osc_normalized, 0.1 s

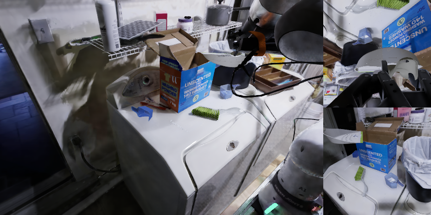R 313 -13 393, 48 -46 -74, 69 72 0, 34. Camera 11 535 570, 65 -48 -58, -59 -81 1

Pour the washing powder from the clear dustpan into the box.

[0.048, -0.063, 0.027, 0.015, 0.028, 0.076, 1.00]
